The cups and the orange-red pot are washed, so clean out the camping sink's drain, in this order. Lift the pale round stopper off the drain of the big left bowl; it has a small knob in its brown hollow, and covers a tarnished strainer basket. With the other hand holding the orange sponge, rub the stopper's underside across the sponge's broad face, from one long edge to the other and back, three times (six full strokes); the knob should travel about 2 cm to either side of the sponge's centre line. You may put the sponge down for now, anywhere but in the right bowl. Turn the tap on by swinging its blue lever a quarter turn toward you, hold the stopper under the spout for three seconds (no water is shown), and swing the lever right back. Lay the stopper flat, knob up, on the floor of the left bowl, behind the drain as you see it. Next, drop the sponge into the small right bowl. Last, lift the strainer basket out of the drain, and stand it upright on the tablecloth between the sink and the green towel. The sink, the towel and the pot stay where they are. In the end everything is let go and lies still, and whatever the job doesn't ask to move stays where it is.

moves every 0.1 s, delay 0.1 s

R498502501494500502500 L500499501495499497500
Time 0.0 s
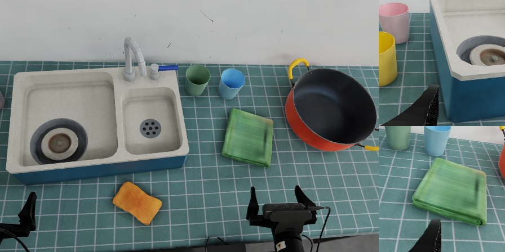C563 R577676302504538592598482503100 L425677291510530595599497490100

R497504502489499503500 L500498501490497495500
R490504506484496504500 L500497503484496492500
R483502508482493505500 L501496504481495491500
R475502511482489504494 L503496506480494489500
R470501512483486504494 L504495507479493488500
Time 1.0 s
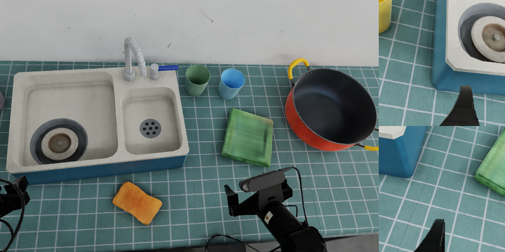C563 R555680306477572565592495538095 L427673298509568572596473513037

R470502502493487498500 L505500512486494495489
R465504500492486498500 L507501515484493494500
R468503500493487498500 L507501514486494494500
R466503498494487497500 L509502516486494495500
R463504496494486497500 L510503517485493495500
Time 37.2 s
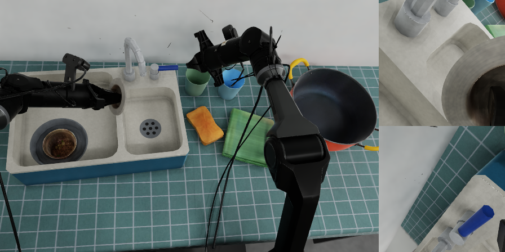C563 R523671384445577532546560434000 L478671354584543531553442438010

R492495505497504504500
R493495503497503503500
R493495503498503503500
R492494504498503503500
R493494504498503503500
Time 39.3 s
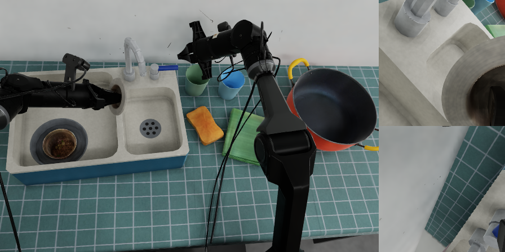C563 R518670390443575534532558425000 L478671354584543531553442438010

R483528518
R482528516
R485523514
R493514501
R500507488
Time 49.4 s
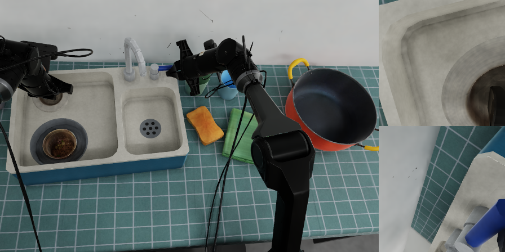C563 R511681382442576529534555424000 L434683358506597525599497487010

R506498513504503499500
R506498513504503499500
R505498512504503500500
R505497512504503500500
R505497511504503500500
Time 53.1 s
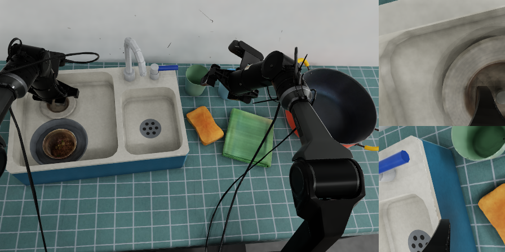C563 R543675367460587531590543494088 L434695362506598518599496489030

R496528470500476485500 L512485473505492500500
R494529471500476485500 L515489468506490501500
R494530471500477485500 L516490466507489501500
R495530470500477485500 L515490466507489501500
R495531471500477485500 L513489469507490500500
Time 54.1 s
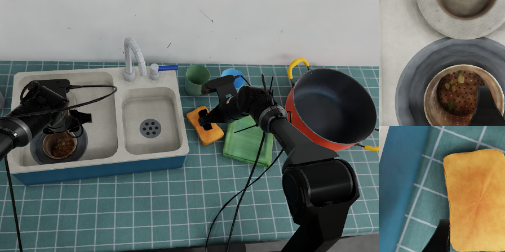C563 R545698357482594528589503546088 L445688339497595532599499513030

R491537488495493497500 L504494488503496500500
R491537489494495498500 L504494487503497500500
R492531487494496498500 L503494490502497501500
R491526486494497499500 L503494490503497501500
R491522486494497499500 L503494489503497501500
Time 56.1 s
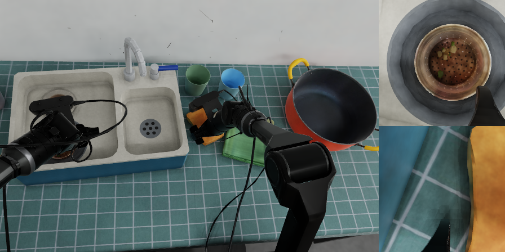C563 R542715355485596523585501553088 L451685329492592539597498525030

L499499499
hold
hold
hold
hold
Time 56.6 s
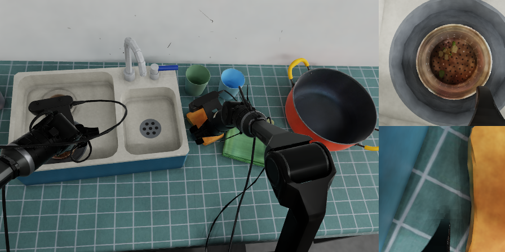C563 R542715355485596523585501553088 L450685329492592539597498525030

R500499500500500500460
R500499500500500500460
R500499500500500500460
R500500500500500500460
R500500500500500500460
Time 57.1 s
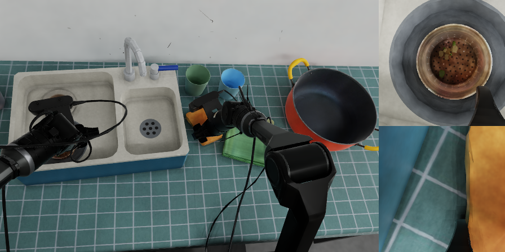C563 R542715355485596523585501553065 L450685329492592539597498525030

R500500500500500500460
hold
R499491500
R498482500
R498469501
R497459503502501501490
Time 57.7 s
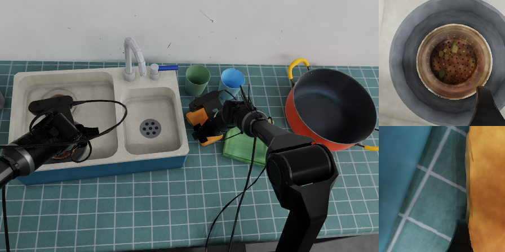C563 R542711353485597521585502553064 L450685329492592539597498525030

R497458504503501500490
R497456504503501500490
R497456504
R497453503503500500490
R498465504
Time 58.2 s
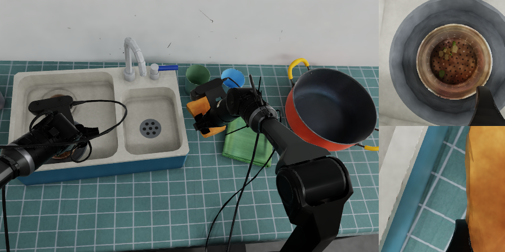C563 R540696354484596523585501553064 L450685329492592539597498525030

R496465503
R494462502502501500490
R494465502
R488467501
R483470499503501501490
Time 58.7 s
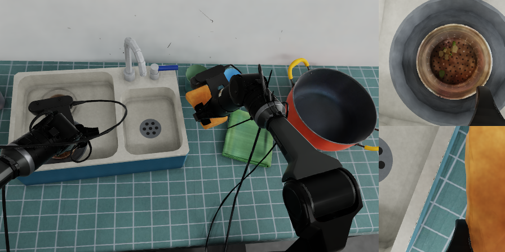C563 R537681353483596525585501553064 L450685329492592539597498525030

R473474496503501501490
R466477494503501501490
R461485493503502500490
R459491493503502500490
R459494493503502501490
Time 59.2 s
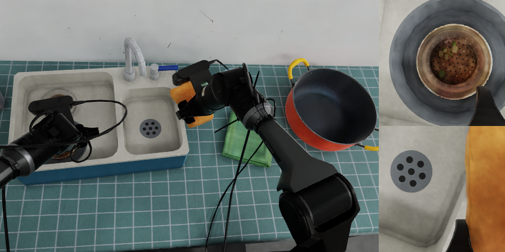C563 R523675349483595526585501553064 L450685329492592539597498525030

R459496494503502501490
R458499495503502501490
R464500497503502500490
R469505499503502500490 L499507502
R471509500503501500490 L499514505
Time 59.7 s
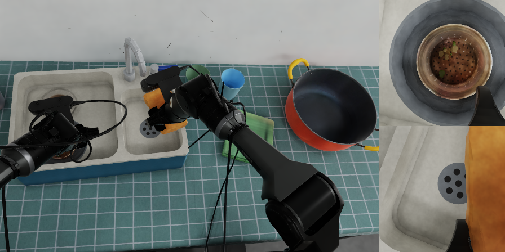C563 R508675343482594528585500553064 L450685329492592539597498525030

R476518503503501501490 L498527509
R480523506503501501490 L497535512
R487518507503501501490 L497528510
R493521506 L497521508
R497522507 L497516507
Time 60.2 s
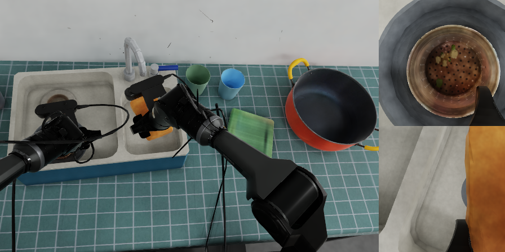C563 R501682342483594529586500552064 L450695331491592538597499524030

R497523507 L497515506
R497521507 L496514505
R497517507 L497512504
R497511506 L497509503
R498509506 L497509503
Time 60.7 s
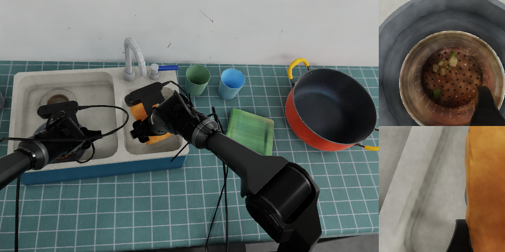C563 R501689343483594529586500551064 L450699333491592539597499524030

R498509505 L497509503
R498511505 L497510503
R498512506 L497510503
R498511506 L497510502
R498508506 L497508502
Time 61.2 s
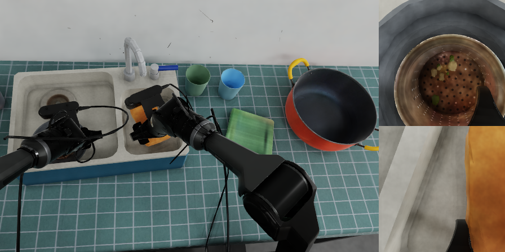C563 R501692343483594529586500551064 L450701334491592539597499524030

R499505505502500501521 L497506501
R499503505502500501521 L497504500
R499502505502500500517 L498503500
R499502504 L497503500
R499502504 L498503500
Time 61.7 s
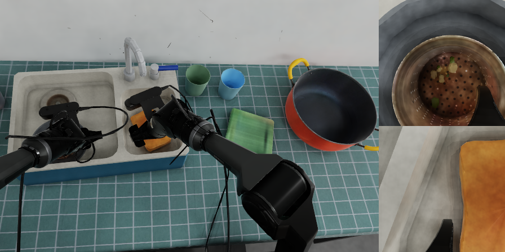C563 R501694343483594530586500552084 L449702334491592539597499524030

R499501504 L498503500
R499501503 L499502500
R499501502
hold
hold
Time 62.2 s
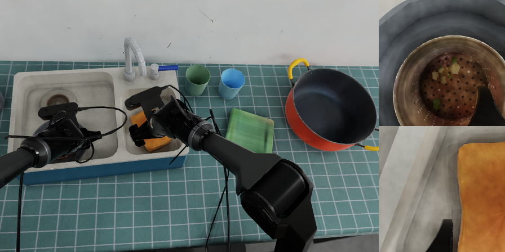C563 R501694344483594530586499551084 L449703334492592539597499524030

R499498501
R499498501
hold
hold
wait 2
L500500500500500500470
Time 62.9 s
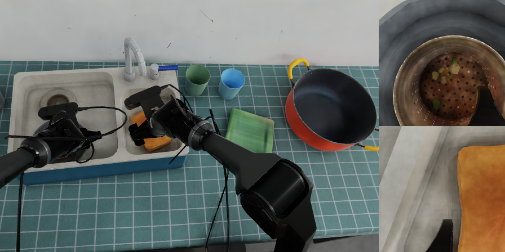C563 R501694344483594531586499551084 L449703334492592539597499524030

L500500500500500500470
L500500500500500500484
L500500500500500500494
L500500500500500500494
L500500500500500500494
R502492497 L500492500
R503485494 L500483500
R507471488 L500468500
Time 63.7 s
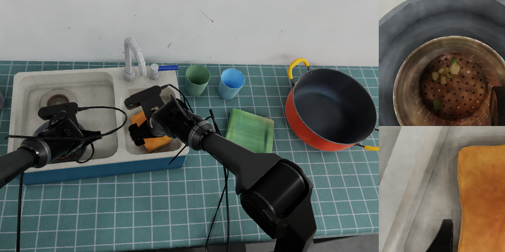C563 R501693344483594531586499551084 L449703335492592539597499524008

R510459484 L501454501
R516457483500502501500 L504449499500503499494
R521460483501502501500 L506450497500506499494
R530469486502504501500 L512456494500513499494
R538478488503505501500 L517460492501518499494
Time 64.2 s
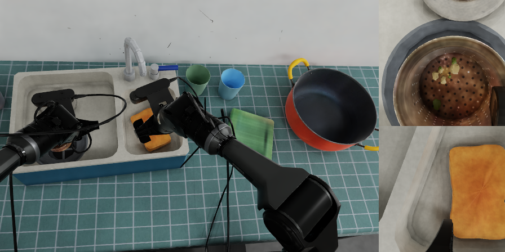C563 R506676340481592535586499550084 L449686335493592540598499519008

R531490492501505500500 L515473493501515499494
R533493496503505501500 L517476493501515499494
R537494498504506501500 L517477493501515499494
R542493499506507502500 L519475493501516499494
R544492500506507502500 L522474493502517498494
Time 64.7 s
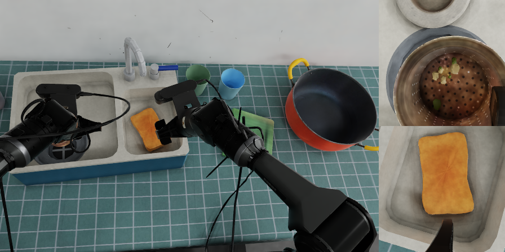C563 R518672338482590539590499544084 L453678333500591540600500500008

R545491499507507502500 L525475493502517498494
R544492499506507502500 L525477493502517498494
R544492497506508502500 L531479493502517498494
R544493496506508502500 L536481493502518498494
R539495495505508502500 L535483494502516498494
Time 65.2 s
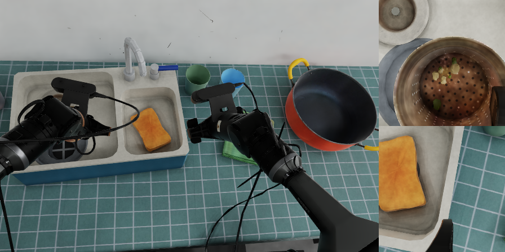C563 R536668339485586549594498534084 L462672332510591541598499478008

R537495494504508502500 L539487494501516498494
R536496493503508502500 L544492494501516498494
R535496493503508501500 L547494494501517498494
R534497492503508501500 L549494494501517498494
R533497492503509501500 L550493496502517497494
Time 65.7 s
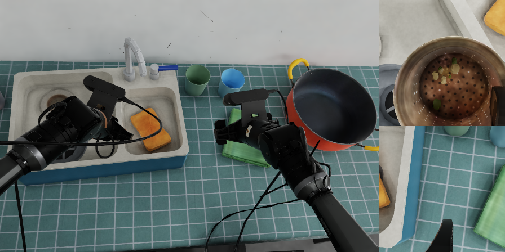C563 R552665337489583555597498522084 L477669332519590540591499458008

R533497491503509501500 L551493496502517497494
R532498491502509501500 L551493495502517497494
R531498491502508501500 L552493496502518496494
R530499491502508501500 L552492496503518496494
R528499491501508501500 L552492496503518496494
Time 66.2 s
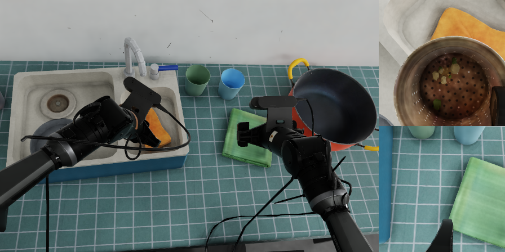C563 R567663335497580559600498509084 L497669332530589535578499437007

R527499491501508501500 L553492497504518496494
R526499491501508501500 L552491497504517496494
R525500490501507500500 L552492497504517495494
R524501490501507500500 L552491498504517495494
R523501490500506501500 L550492497503517495494
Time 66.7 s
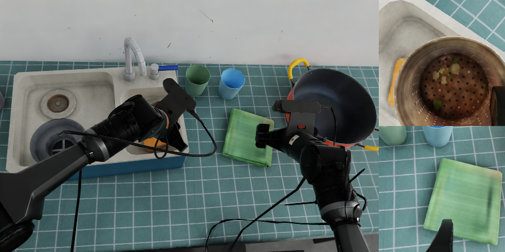C563 R577661333503579561600498499084 L514669334538587532564500423007

R524501490500507501500 L550492497504517495494
R524501490501507501500 L549494496503518496494
R519502491500506501500 L540494495503515497494
R519502491500506501500 L536500494501513498494
R520501491500506501500 L534504495501512498494
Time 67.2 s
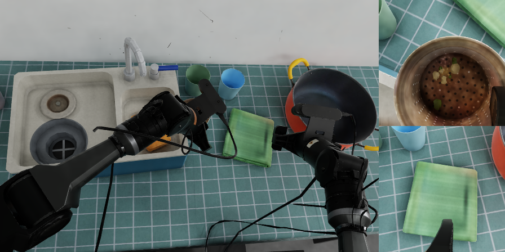C563 R587660331509577563599498489084 L533671336548584527545503411007

R522501490500506501500 L531514495500510499494
R521502490500506501500 L527522495499509501494
R518502491500506502500 L520529494497506502494
R515502492500505502500 L516533494496504503494
R509503493500503502500 L511523494497503501494
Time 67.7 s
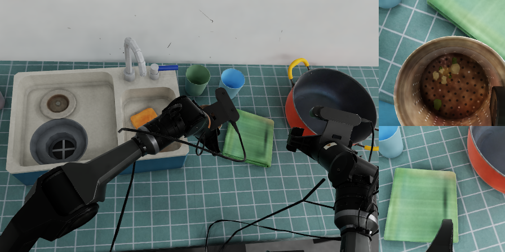C563 R597659328514576563598498480084 L541684338546586521538502407007

R508503494500503501500 L510523494497502501494
R508503494500503501500 L511525495497502501494
R506503494 L512518496
R505503495 L512518496498502500494
R505503495499502502500 L512516496498502500494
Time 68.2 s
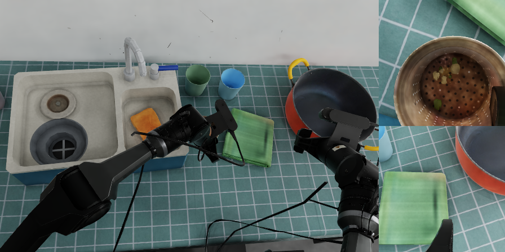C563 R600658327517576563597498477084 L542697338541590516537500407007

R503503496 L511512496498501500494
R501503496 L509511495498501501494
R499503498 L508509494497502501494
R499503498 L508507494498502501494
R499502499 L506503493
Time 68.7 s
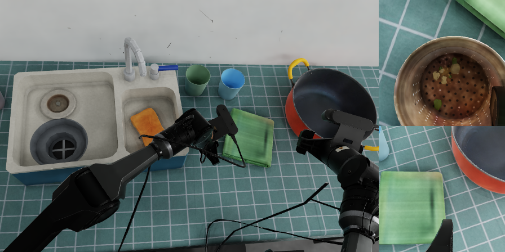C563 R601659327517576562597498476084 L544704339540591515537499407007

R499502499 L504502492
R499502499 L504502492498501500528
R500502499 L504502492498501500528
L504501492498501500520
L504497493
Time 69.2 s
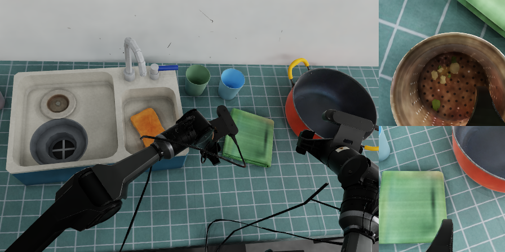C563 R601659327516576562597500475084 L544706338539591514537499407033

L505494494
L504494496
L502495498
L498490499
L495484498
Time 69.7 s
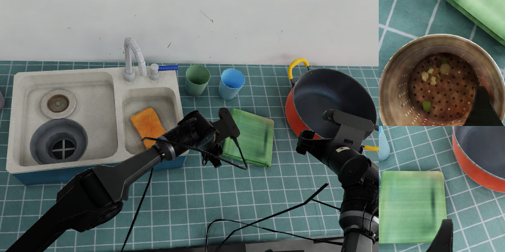C563 R601659326516576562597500475084 L545705337539591513536498407034

L489473497
L485466495
L482461495501500499540
L481461495502500498540
L483465497502500498532
